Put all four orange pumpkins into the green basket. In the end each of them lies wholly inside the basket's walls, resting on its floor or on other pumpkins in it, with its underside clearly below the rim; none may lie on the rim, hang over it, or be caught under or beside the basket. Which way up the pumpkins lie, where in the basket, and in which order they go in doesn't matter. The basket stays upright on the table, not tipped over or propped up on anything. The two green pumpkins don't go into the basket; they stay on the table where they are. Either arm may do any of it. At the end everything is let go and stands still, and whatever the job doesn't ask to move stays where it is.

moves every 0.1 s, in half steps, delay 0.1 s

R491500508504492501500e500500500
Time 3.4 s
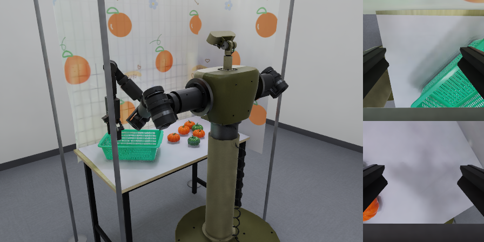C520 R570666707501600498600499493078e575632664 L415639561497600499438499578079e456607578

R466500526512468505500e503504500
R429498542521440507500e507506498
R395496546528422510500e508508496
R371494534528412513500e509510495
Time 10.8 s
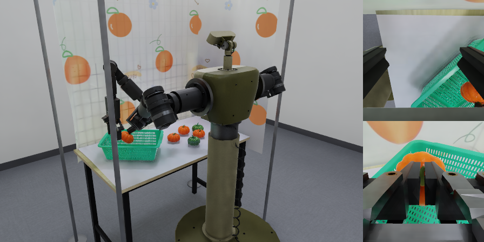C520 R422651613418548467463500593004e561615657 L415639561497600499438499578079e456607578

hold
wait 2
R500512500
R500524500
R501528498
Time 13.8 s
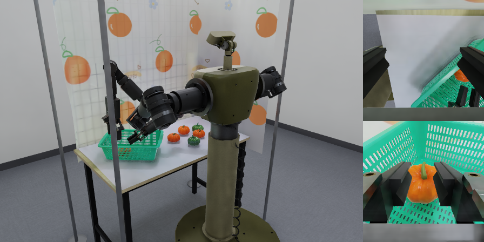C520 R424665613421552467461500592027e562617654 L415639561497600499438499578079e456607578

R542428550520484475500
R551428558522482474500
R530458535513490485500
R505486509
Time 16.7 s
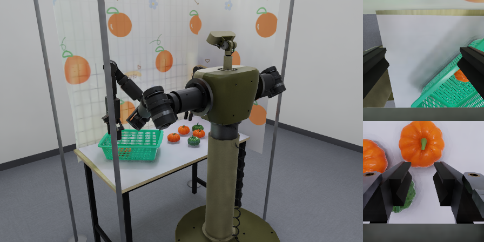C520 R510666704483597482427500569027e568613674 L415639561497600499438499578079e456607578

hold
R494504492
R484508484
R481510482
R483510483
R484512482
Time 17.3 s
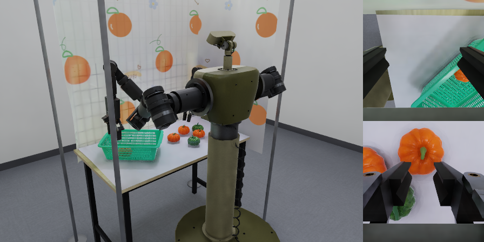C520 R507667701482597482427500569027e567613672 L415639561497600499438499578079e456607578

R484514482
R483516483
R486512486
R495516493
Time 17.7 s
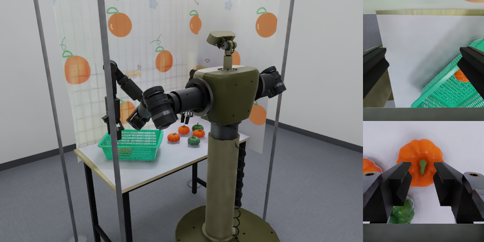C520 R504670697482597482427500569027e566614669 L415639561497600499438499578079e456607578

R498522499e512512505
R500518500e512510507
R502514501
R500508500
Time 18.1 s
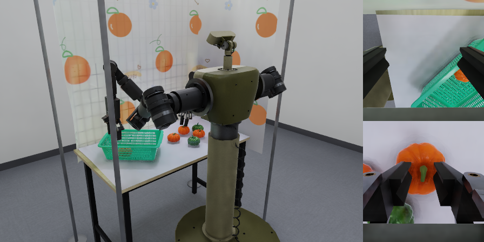C520 R503674696482597482427499568027e567616669 L415639561497600499438499578079e456607578

R500504500
R500502500500500500473
R500500500500500500473
R500500500500500500484
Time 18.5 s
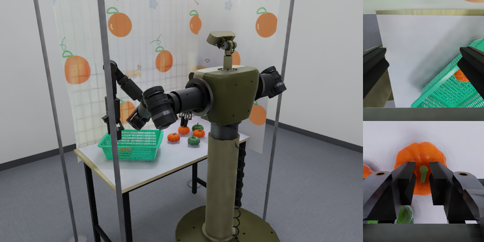C520 R503674696482597482427500568009e567616669 L415639561497600499438499578079e456607578

hold
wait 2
R499488502
R498478499
R491456492501500506498
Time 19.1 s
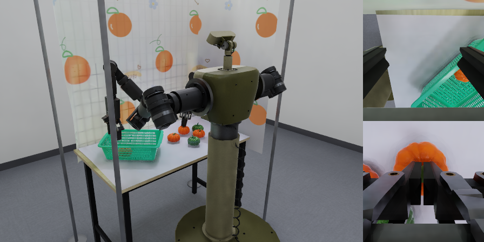C520 R503673696483597482427500568002e567616669 L415639561497600499438499578079e456607578

R483436486500500513498
R469426475502502517498
R457420464500502518498
R449422455499500520498e488492490
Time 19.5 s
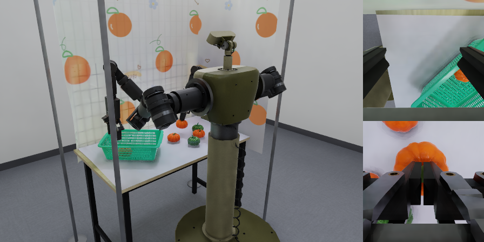C520 R497658692472594483428491569002e565614667 L415639561497600499438499578079e456607578

R444426451502502520498e489494488
R446436453500500518498
R449446455500500516498
R471470476501500508498
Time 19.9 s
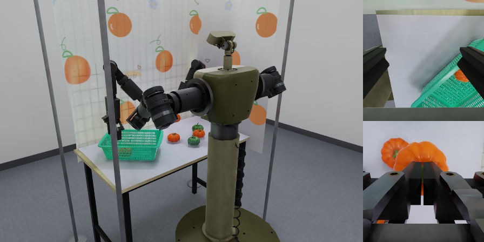C520 R486644682459590483431482570002e562613664 L415639561497600499438499578079e456607578

R492492494e503502503
hold
hold
hold
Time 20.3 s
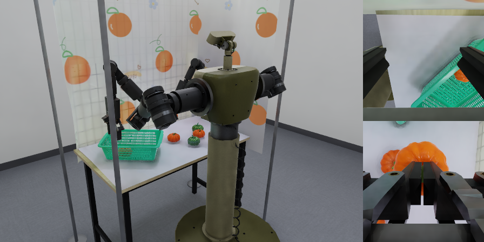C520 R484642680458589483431481570002e561612663 L415639561497600499438499578079e456607578

hold
R491498495e500500500
R467494480502498504499e497496497
R438490459504496508498e494494492
R414488437504496511499e492488491
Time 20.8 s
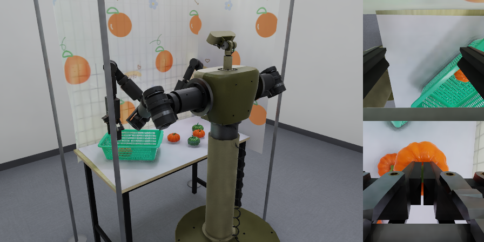C520 R478641677456588484431478569002e561611663 L415639561497600499438499578079e456607578

R398488416501496514499e489482491
R394494400499496514499e488478490
R395502388497498513499e486474489
R403512384494502511499e486472489
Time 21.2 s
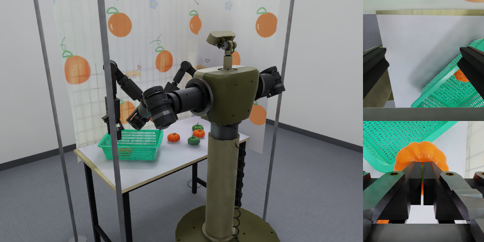C520 R455640656447583483433471568002e558607661 L415639561497600499438499578079e456607578

R417524393491508508499e488470490
R426532408489512507499e489472491
R436536429489514507499e491474492
R448538452489518507499e492476494
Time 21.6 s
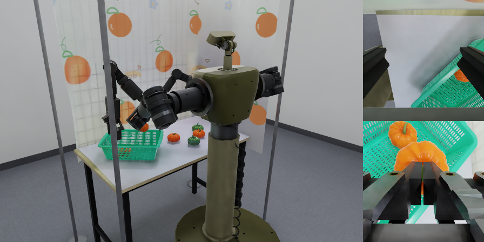C520 R440646637442579481440474575002e556602659 L415639561497600499438499578079e456607578

R455530476491518505499e494478495
R464526496493516505499e494478495
R472516503496514505499e496486499
R486510504497508503499e498492499
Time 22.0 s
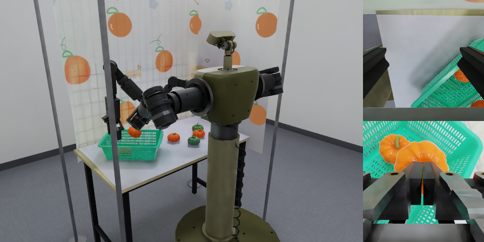C520 R430653633436575484452477585002e555597658 L415639561497600499438499578079e456607578

R496504502e500498503
hold
hold
hold
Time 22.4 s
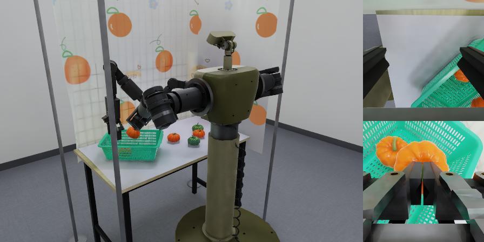C520 R429653632435575484453477585002e554597658 L415639561497600499438499578079e456607578

hold
R500512500
R500524500
R500528500
R500528500
R500528500
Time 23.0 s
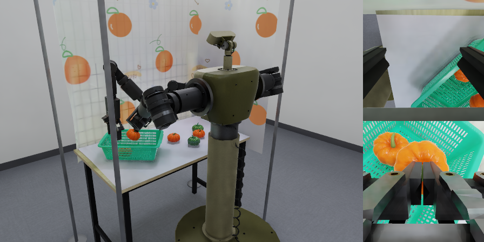C520 R429657633435574485453477585001e555599657 L415639561497600499438499578079e456607578

R501520498
R500518500
R500526500
R501530498
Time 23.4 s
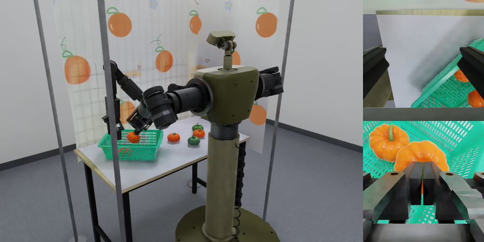C520 R429663633435575485453477585001e555601656 L415639561497600499438499578079e456607578

R501528498
R500528500
R500520500
R500516500
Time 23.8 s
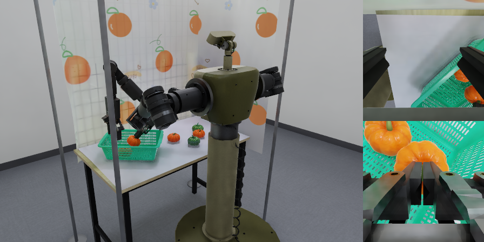C520 R429668633435575485453477586001e555604655 L415639561497600499438499578079e456607578

R500516500
R501514498
R500510500
R500504500501500498527
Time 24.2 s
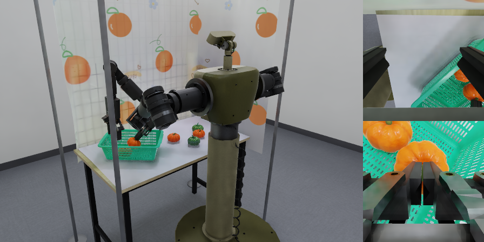C520 R429671633435575485453477585001e555604654 L415639561497600499438499578079e456607578

R500500500500500497527
R500500500500500500523
R500500500500500500506
hold
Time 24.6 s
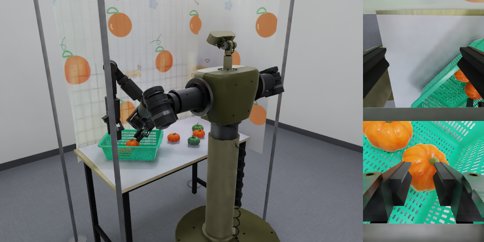C520 R429671633436575485453477585027e555604654 L415639561497600499438499578079e456607578

hold
hold
R503488500
R504478501
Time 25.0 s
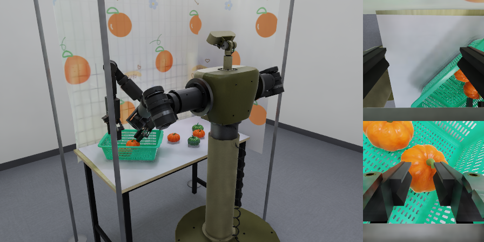C520 R429671632436575485453477585027e555603654 L415639561497600499438499578079e456607578

R520452511497514495500
R537430518493526489500
R558426527496528486500
R567428532493530486500
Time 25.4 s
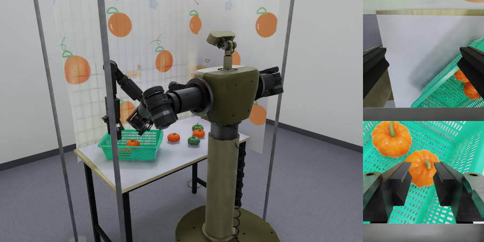C520 R437657634439579491467486593027e557599661 L415639561497600499438499578079e456607578

R541462523498518493500
R509492508
hold
hold
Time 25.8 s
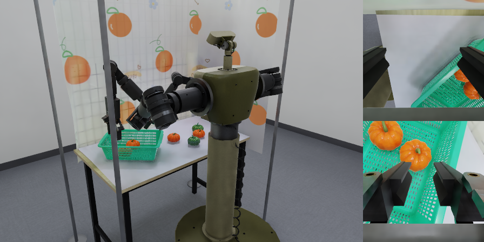C520 R442653639441581495474487596027e558596666 L415639561497600499438499578079e456607578

hold
R504502498498500499500e500502500
R514504499497502495500e503510500
R530508501496506492500e506520499
R546508504495510491500e510530503
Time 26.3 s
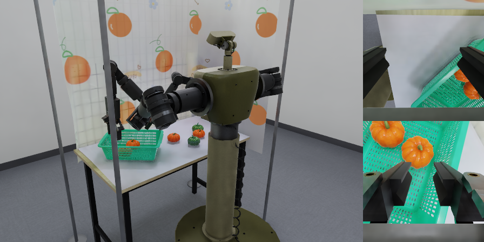C520 R446653638444583495475489596027e559599665 L415639561497600499438499578079e456607578

R558510514493514486500e513540503
R570512529493520484500e514546499
R581510543493526484500e518552500
R591510559491534482500e523554498
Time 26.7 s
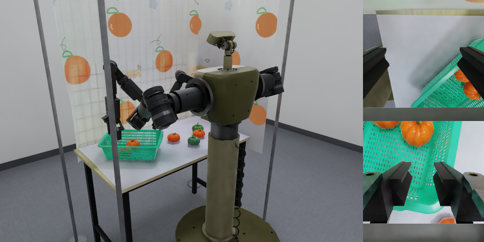C520 R460655643453588497489497599027e562608665 L415639561497600499438499578079e456607578

R602512574491540480500e524554496
R614516581491546480500e528556494
R629520585491552480500e531558494
R639524583492556478500e532556493
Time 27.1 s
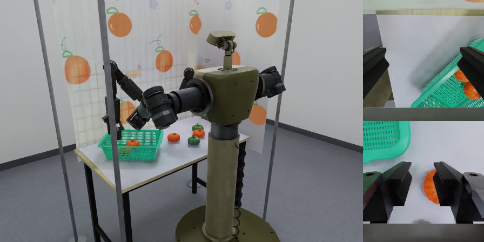C520 R481657658465594504518503598027e567618665 L415639561497600499438499578079e456607578

R646526574491558477500e530552491
R645526557488556477500e532546493
R640524540488554480500e530542491
R625522525490548481500e528538492
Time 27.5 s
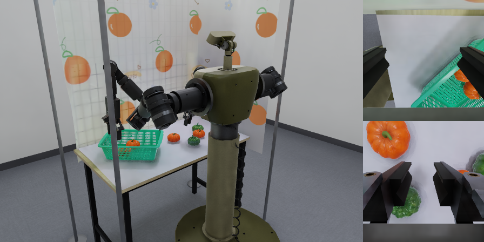C520 R516663674486599507562503578027e574629663 L415639561497600499438499578079e456607578

R604518513490540484500e524528493
R576512505493530489500e518522494
R546508501498518493500e511512496
R517504498500506497500e504504498
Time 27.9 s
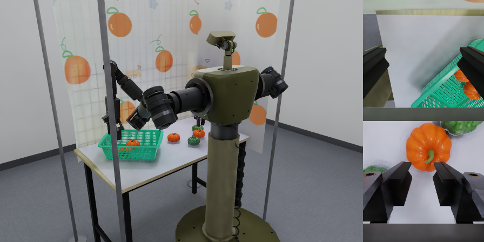C520 R533666675496600504579501562027e578634662 L415639561497600499438499578079e456607578

hold
hold
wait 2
R498506506500514500500
R494514511500526500500
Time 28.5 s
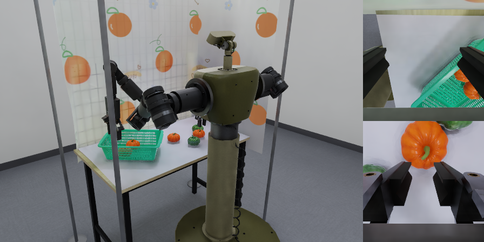C520 R533666676496600505580500559027e578635661 L415639561497600499438499578079e456607578

R494520511500526500500
R495522509500526500500
R495522509500528500500
R495524509500528500500e508506499
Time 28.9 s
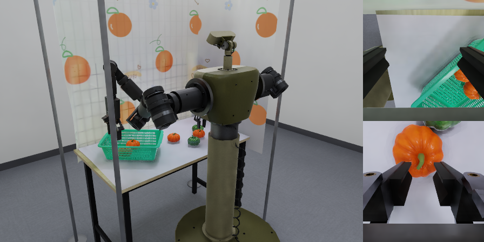C520 R533671679498600506591500541027e578636659 L415639561497600499438499578079e456607578

R499524504498514499500e513508506
R500524500
R500518500
R500512500
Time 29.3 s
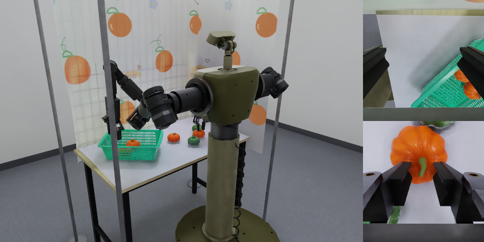C520 R532676679498600505595500532027e580638658 L415639561497600499438499578079e456607578

R500508500
R500504500
R500502500500500500473
R501500498500500500473e506500508
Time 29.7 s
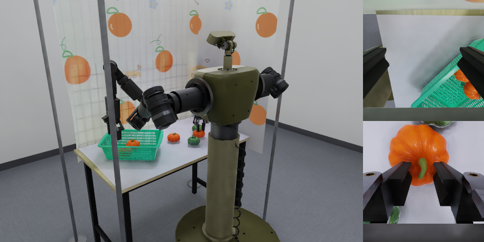C520 R532677679498600505595500532017e580638658 L415639561497600499438499578079e456607578

R500500500500500500484e506500508
hold
hold
hold
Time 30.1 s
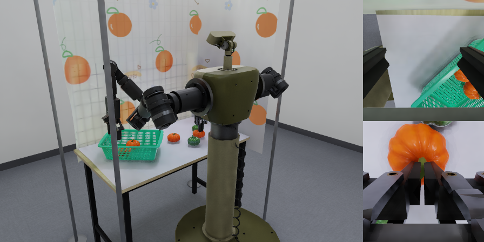C520 R532677679498600505595500533003e581638659 L415639561497600499438499578079e456607578

R500488500
R498478499
R487454500492500509497
R476432498486500517497
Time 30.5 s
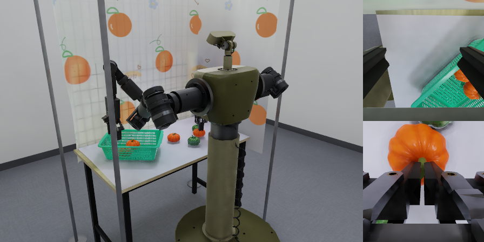C520 R532674679498600504595501533003e579636660 L415639561497600499438499578079e456607578

R457418496481500523497
R440410494478500526497
R435420493478500523497e470450527
R433430494479498522498e477454525
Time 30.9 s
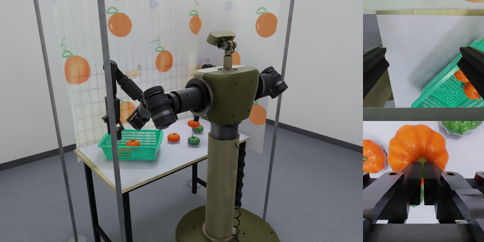C520 R522656678481598489593522531003e573628664 L415639561497600499438499578079e456607578

R463462498490498512498
R493490499
hold
hold
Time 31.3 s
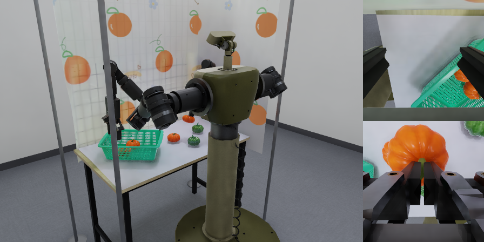C520 R515649678473595483591531529003e570623667 L415639561497600499438499578079e456607578

hold
R491500498502496501498e498498499
R467496486505482507498e494494498
R437490469508466512498e488486495
R410488449510452519498e484480494
R389486427514438524498e479476491
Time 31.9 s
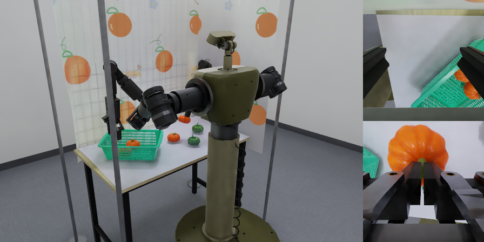C520 R505648673470594482581535547003e568621666 L415639561497600499438499578079e456607578

R381486405514432527498e476470491
R379486382513430529498e475466490
R384492371511430530498e475464487
R394500364510434529498e475462487
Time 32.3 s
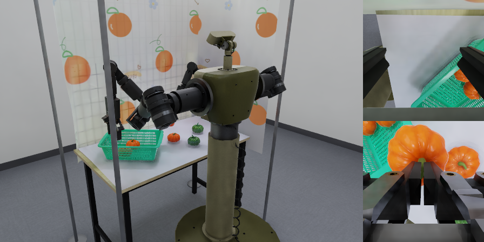C520 R477646647462588472530540586002e563613663 L415639561497600499438499578079e456607578

R406508368508440528498e476460488
R419516381510448526498e477460487
R428524402511456525498e480462486
R436526427509466523498e483464489
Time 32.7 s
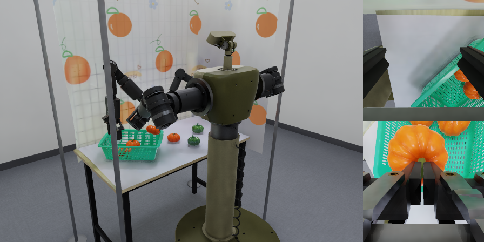C520 R458649621459583462484535592002e558606661 L415639561497600499438499578079e456607578

R444526451509476520498e485468490
R449526477512482517498e488470490
R455518492510488516499e489474491
R467514499508492512499e492480494
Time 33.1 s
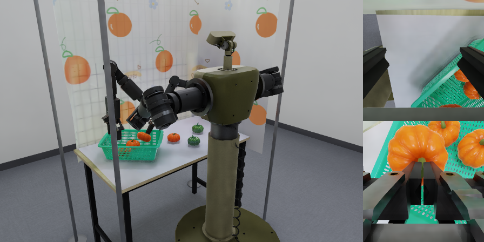C520 R447655615453580462466524591002e556600659 L415639561497600499438499578079e456607578

R482508500505496507499e495488493
R493502502e497494495
hold
hold
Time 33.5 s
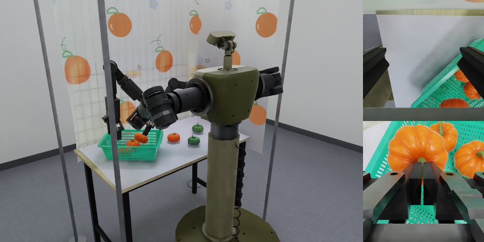C520 R445656615452579463464520591002e555598659 L415639561497600499438499578079e456607578

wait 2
R500512500
R500524500
R500528500
R500528500
R500528500500500497499
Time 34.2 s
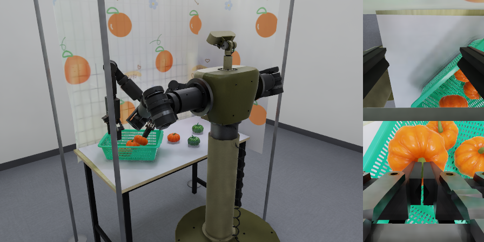C520 R444660615451579463464520591002e556600658 L415639561497600499438499578079e456607578

R500520500
R500518497
R498524499
R500528500
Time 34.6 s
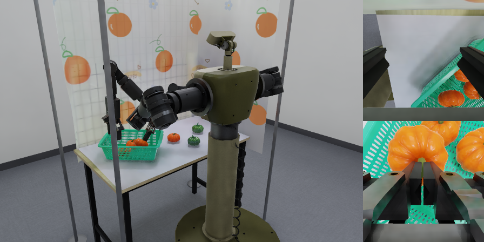C520 R444666615452580463464521591002e555602656 L415639561497600499438499578079e456607578

R500528500
R500528500
R500520500
R500514500
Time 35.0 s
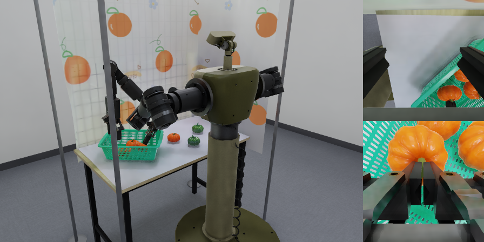C520 R444671615452580463464521591002e556604655 L415639561497600499438499578079e456607578

R500516500
R500514500
R500510500
R500504500500500500527
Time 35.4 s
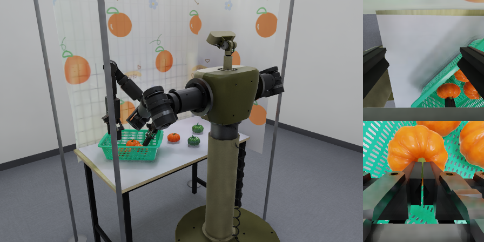C520 R444674615452580463464521591002e556605655 L415639561497600499438499578079e456607578

R500500500500500500527
R500500500500500500522
R500500500500500500506
hold
